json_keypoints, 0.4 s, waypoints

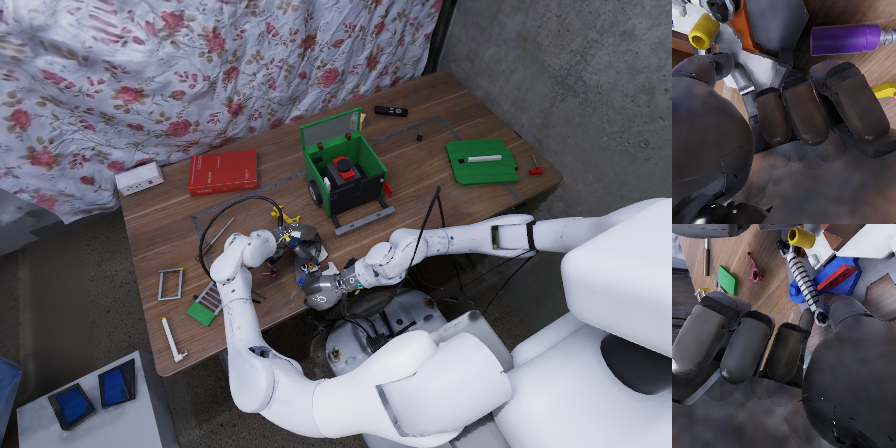R 360 247 27, 74 2 -68, 1 -100 -2, 10, tips -57 -152 228, -58 -171 227, -25 -142 141, -5 -144 132, 11 -151 128. L 439 198 30, -40 -9 -91, 82 -48 -31, 0, tips -62 159 209, -64 169 214, -35 149 126, -22 154 116, -3 163 109. Camera 30 341 963, 46 -23 -86, -45 -89 0
{"right": {"points": [272.0, 245.0, 108.6, 360.2, 262.0, 27.6, 360.4, 232.0, 27.1], "thumb": [-57.2, -151.7, 228.2], "index": [-58.3, -171.1, 226.6], "middle": [-25.0, -142.1, 141.5], "ring": [-5.2, -143.6, 131.6], "little": [11.1, -150.9, 128.0]}, "left": {"points": [487.3, 209.1, 139.3, 447.6, 193.3, 26.7, 431.1, 202.9, 33.0], "thumb": [-62.0, 158.9, 209.3], "index": [-63.9, 169.0, 213.8], "middle": [-34.9, 149.4, 125.5], "ring": [-21.6, 153.7, 116.2], "little": [-2.6, 162.6, 108.5]}}

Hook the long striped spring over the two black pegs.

{"right": {"points": [274.3, 245.3, 104.8, 362.8, 257.1, 24.0, 362.9, 237.1, 23.7], "thumb": [-57.6, -151.2, 228.4], "index": [-58.4, -171.3, 226.7], "little": [11.0, -151.0, 127.9]}, "left": {"points": [486.9, 209.9, 132.7, 445.1, 196.8, 20.5, 428.7, 206.0, 27.3]}}
